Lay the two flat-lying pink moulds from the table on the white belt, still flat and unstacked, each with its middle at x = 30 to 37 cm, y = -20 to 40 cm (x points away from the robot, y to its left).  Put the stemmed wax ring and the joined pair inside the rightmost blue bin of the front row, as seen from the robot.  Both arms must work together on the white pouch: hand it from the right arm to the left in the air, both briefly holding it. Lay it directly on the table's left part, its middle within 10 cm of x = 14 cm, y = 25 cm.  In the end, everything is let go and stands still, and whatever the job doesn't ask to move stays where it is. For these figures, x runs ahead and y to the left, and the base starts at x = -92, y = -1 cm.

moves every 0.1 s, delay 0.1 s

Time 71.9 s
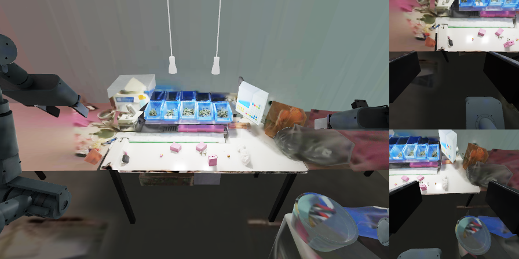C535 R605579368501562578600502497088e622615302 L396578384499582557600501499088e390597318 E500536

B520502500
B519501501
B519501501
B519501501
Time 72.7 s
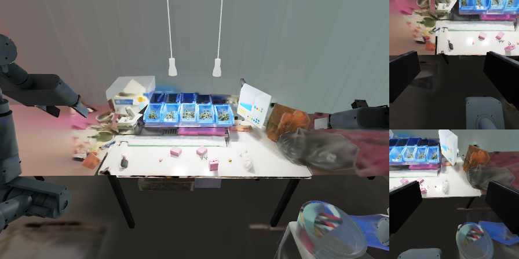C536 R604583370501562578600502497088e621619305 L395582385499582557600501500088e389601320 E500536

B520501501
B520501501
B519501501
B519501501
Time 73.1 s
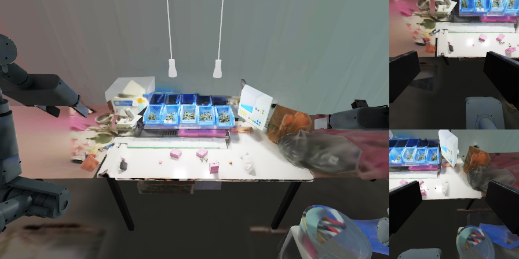C536 R606582369501562578600502498088e624618303 L397581383499582557600501500088e391600318 E500536

B519501501
B519501501
B519502500
B519502500
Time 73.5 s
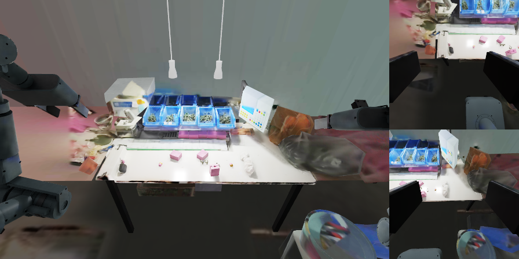C536 R605581368502562578600502496088e621617302 L396580386500582557600501498088e389599321 E500536

B519502501
B520501501
B520501501
B520501501
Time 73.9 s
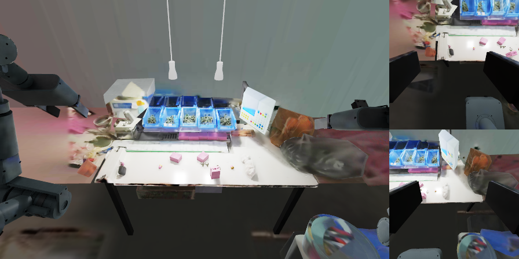C535 R600581369502562578600502496088e617617303 L392580387500582557600501498088e385599322 E500536

B520501501
B519501500
B519501501
B519501501
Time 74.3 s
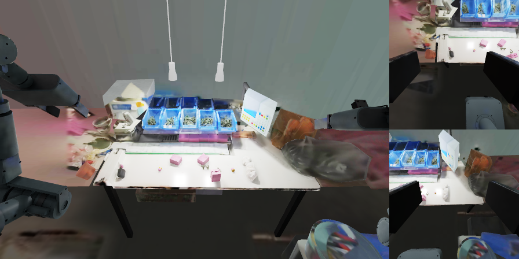C536 R611586367500562578600502498088e628622301 L402584380499582557600501501088e396604315 E500536

B519501501
B519501501
B520501501
B520501500
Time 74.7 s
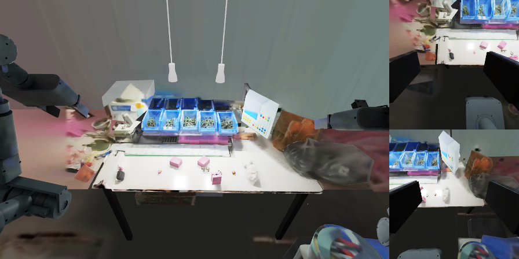C536 R607581368502562578600502496088e623617302 L398580386500582557600501498088e391599320 E500536

B520501500
B520501501
B519502501
B519502501
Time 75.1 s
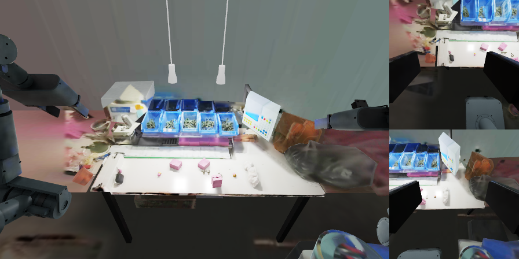C536 R606582370501562578600502497088e623618304 L397581386499582557600501499088e391600320 E500536

B519502501
B519501501
B519501501
B519501501
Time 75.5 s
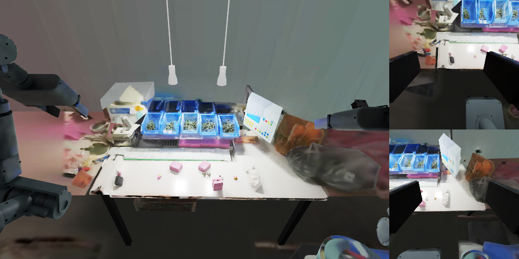C536 R603585369501562578600502497088e620621304 L394583386499582557600501499088e388603320 E500536

B520501501
B520501501
B520501500
B520501500
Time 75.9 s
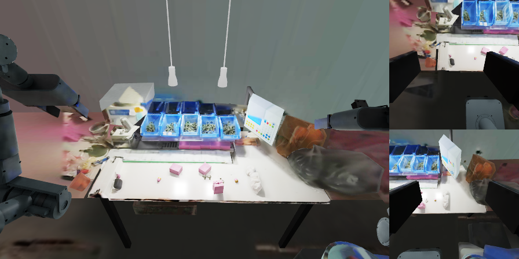C536 R607578368501562578600502497088e624614302 L398577383499582557600501500088e392596317 E500536

B519501501
B519501501
B519501501
B519501501
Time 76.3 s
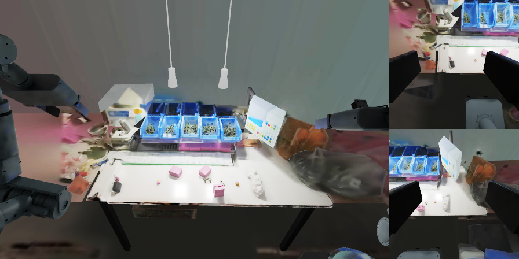C536 R606583367501562578600502497088e623619302 L397582383499582557600501499088e390601318 E500536

B519501501
B519501500
B520501500
B520502501
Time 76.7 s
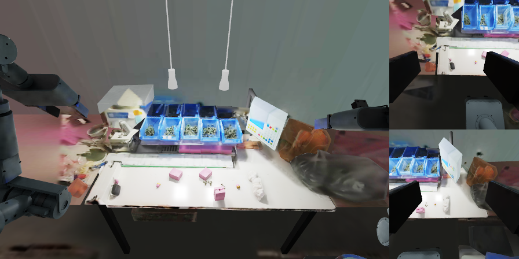C536 R603582368501562578600502497088e620618302 L394581383499582557600501499088e388600318 E500536

B520502501
B520502501
B519501501
B519501501
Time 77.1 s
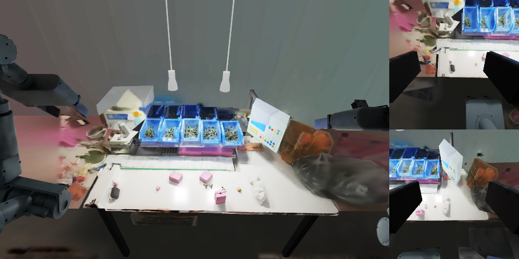C536 R605582367502562578600502496088e621618301 L396581385500582557600501498088e389600319 E500536

B519501500
B519501500
B519501501
B520501501
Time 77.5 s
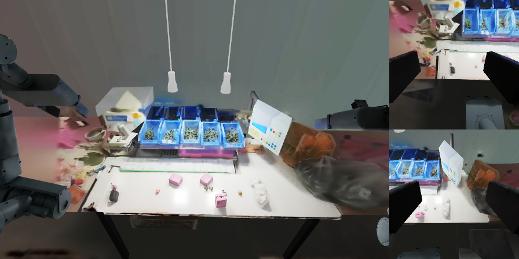C536 R606583369501562578600502497088e623618303 L397581384499582557600501500088e391600318 E500536

B520501501
B520501501
B520501501
B519501501
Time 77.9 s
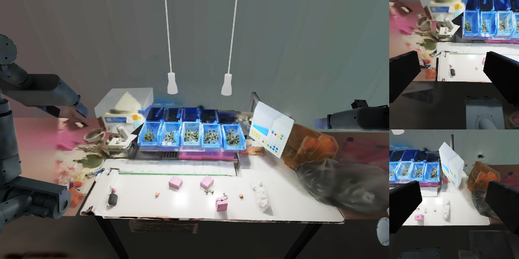C536 R605584368501562578600502497088e621620302 L396582384499582557600501499088e389602318 E500536

B519501501
B519501500
B519501500
B519502501
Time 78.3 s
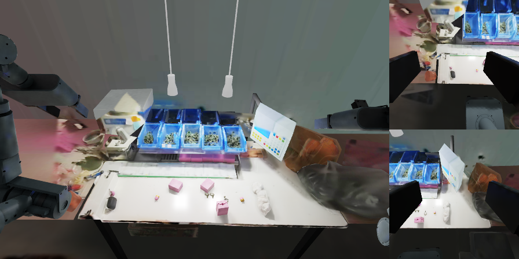C536 R605584370501562578600502498088e622620304 L396582384499582557600501500088e390602319 E500536

B519502501
B520502501
B520501501
B520501501
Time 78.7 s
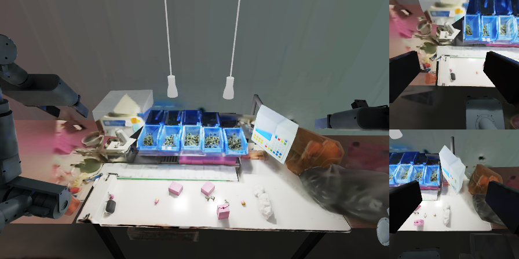C536 R606582370500562578600502498088e624618305 L397580384499582557600501500088e391600318 E500536

B520501501
B519501500
B519501500
B519501501
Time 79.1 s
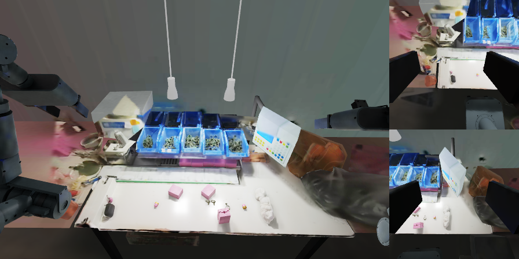C536 R607582369501562578600502497088e624618304 L398581386500582557600501499088e392600321 E500536

B519501501
B519501501
B520501501
B520501501
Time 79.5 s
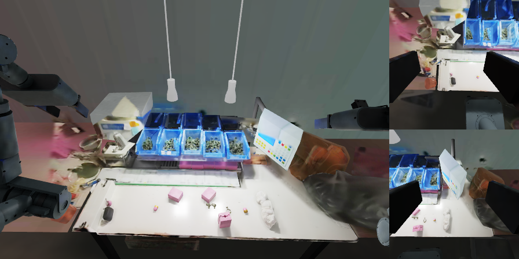C537 R606582370500562578600502499088e624618304 L397581382498582557600501501088e392600316 E500536

B520501501
B519501501
B519501501
B519501500
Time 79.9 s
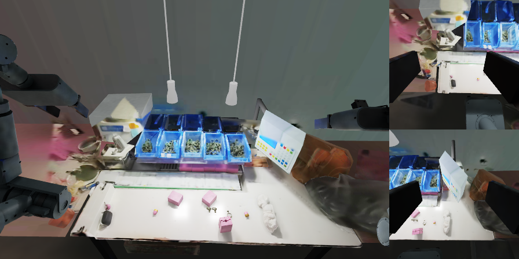C536 R604582370501562578600502497088e620618304 L395581386499582557600501499088e388600321 E500536

B519502500
B520502501
B520502501
B520501501
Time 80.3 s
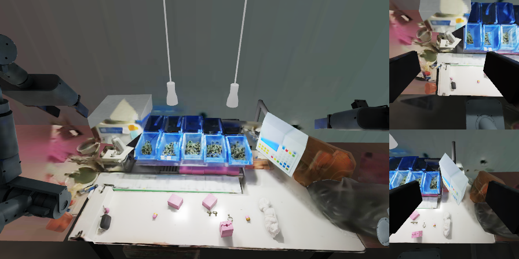C535 R603584373501562578600502497088e619620308 L394583389499582557600501500088e387602323 E500536

B519501501
B519501501
B519501501
B519501500
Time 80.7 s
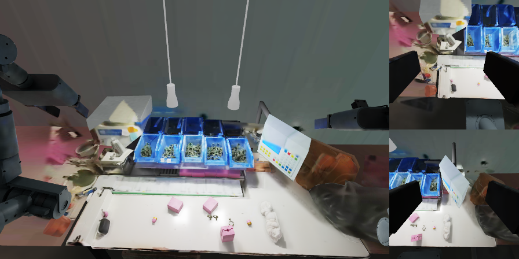C536 R606582371500562578600502498088e623618305 L397581385499582557600501500088e391600319 E500536

B520501500
B520501501
B520501501
B519501501
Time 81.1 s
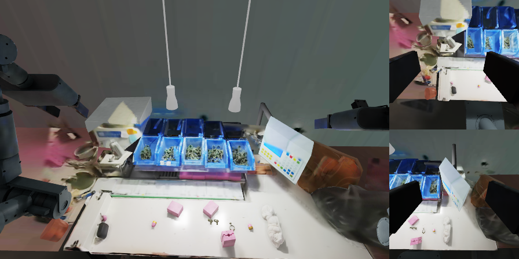C536 R608582369501562578600502498088e625617304 L399580384499582557600501500088e393599319 E500536

B519501501
B519501501
B519501501
B520501501
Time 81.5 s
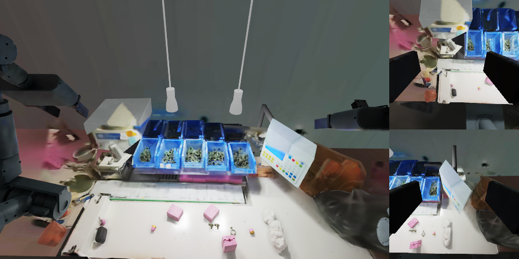C536 R607580371501562578600502497088e624616305 L398579386499582557600501500088e391598321 E500536

B520501500
B520501500
B514501501
B509501501
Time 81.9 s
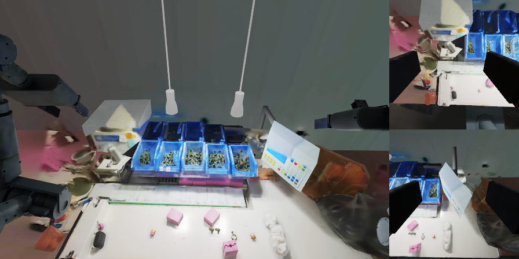C536 R609579369501562578600502497088e626615303 L400578385499582557600501500088e394597319 E500536

hold
hold
hold
E491593
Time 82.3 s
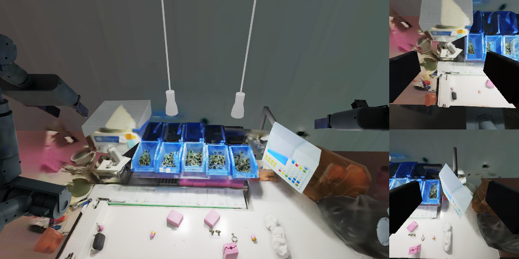C536 R606582368501562578600502497088e622618302 L397581384499582557600501499088e390600319 E500538

E491593
E497547
E500509
hold
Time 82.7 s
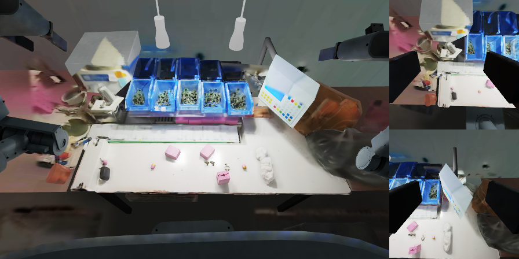C554 R602577373498562578600502501088e622613307 L393576381497582557600501503088e389595315 E498554

hold
R495506500499499500500
R490512501499497500500
R480526501497494500500
R471539501495491499500
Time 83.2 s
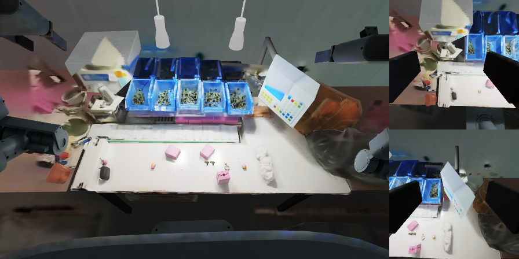C555 R600581373496563577600502504088e621616305 L393576381497582557600501503088e389595315 E498554

R464548499494489499500
R461554497494488499500
R461556496494488499500
R461556494494489499500
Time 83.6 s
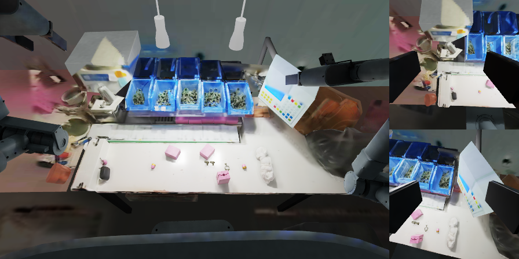C555 R584601373485569571598501521088e616628294 L393576381497582557600501503088e389595315 E498554

R461555493495489498500
R462555493495488498500
R462555493496488499500
R462555493497489499500
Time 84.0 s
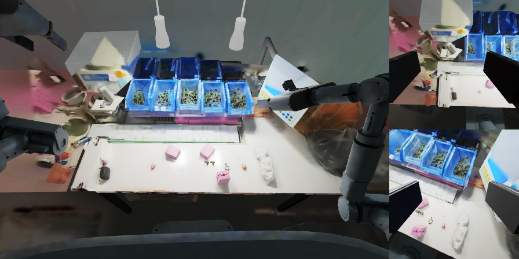C555 R567624371474574563593500538088e612638280 L393576381497582557600501503088e389595315 E498554

R461556493497490499500
R461555493497489499500
R462555493498489499500
R462555494498489499500
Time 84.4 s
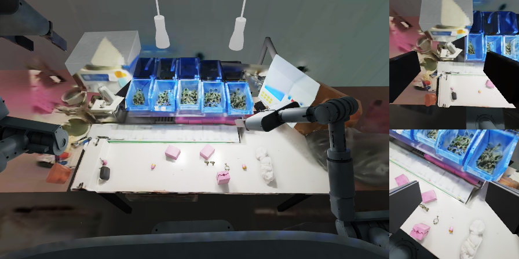C555 R550648369466576555585500552088e609645268 L393576381497582557600501503088e389595315 E498554

R462556493497488498500
R462555494497488498500
R462554494497489498500
R463554495497489498500
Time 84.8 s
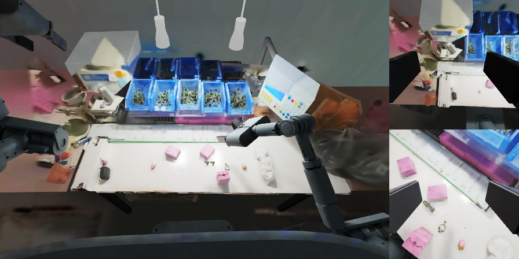C555 R533672367458578546574500567088e606647263 L393576381497582557600501503088e389595315 E498554

R466550496498490498500
R470546497498491498500
R480533499499494499500
R489519501
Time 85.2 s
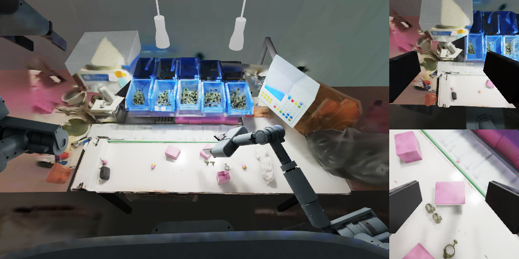C555 R520693365455581537564500577088e601648263 L393576381497582557600501503088e389595315 E498554

R495509500
R498502499
hold
hold
